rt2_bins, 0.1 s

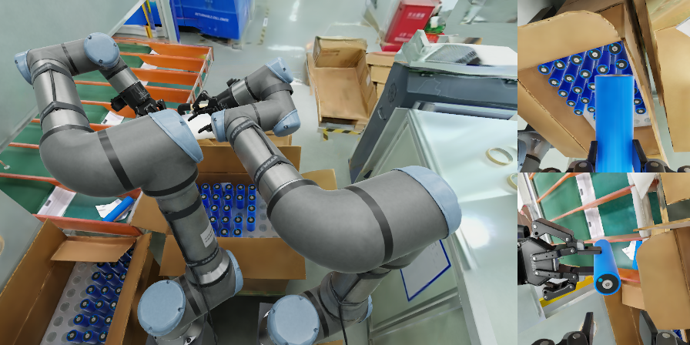R 484 170 501, -11 80 -59, -23 -60 -77, 44. L 512 294 430, -23 -55 -80, 96 -28 -9, 33. Camera -124 -67 1063, 62 4 -79, 10 -99 3

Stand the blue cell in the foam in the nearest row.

0 128 128 127 128 128 128 127 128 127 128 128 128 129 254
